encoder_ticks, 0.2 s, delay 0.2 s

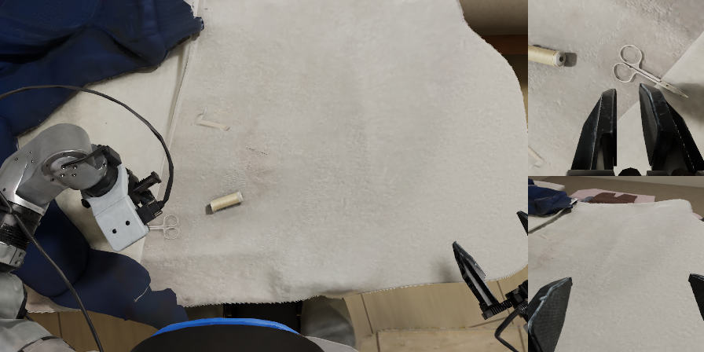R joints 18 -15 -72 -39 22 46 83, 160 -284 180, 89 36 -27, 37 -93 -2, 82. L joints -47 62 -42 13 -4 -47 -92, 223 149 58, -23 -34 -91, -46 86 -21, 13. Camera 100 -14 710, 25 -1 -97, -3 -100 0
2252,1875,1226,1602,2293,2566,2994,82,1517,2756,1574,2195,2000,1510,1005,13

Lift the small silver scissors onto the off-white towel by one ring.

2252,1875,1226,1602,2293,2566,2994,82,1368,2669,1367,2305,2040,1385,1002,12
